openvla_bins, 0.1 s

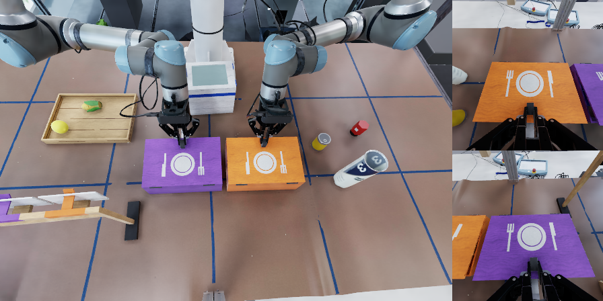R -156 -33 744, -2 75 66, -100 3 -7, 17. L 139 -39 764, -3 75 66, -100 1 -6, 17. Camera 793, 5 -43 -90

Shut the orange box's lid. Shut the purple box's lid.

128 128 127 128 129 128 116 128 128 127 128 128 128 116
